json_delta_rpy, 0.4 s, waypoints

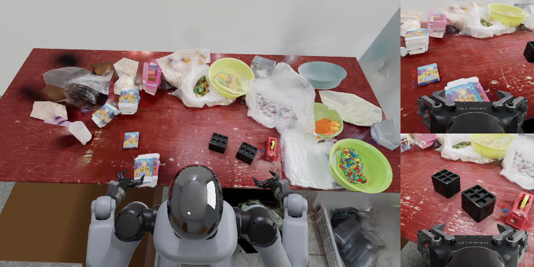R 330 -352 174, 74 28 -61, 37 -93 1, 102. L 309 346 201, 81 -20 -56, -25 -97 -3, 102. Camera -142 -9 1359, 52 1 -85, 3 -100 1

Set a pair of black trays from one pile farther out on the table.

{"right": {"position": {"x": 109.7, "y": -5.2, "z": -45.3}, "rotation": {"roll": -2.0, "pitch": 6.5, "yaw": 25.1}}}
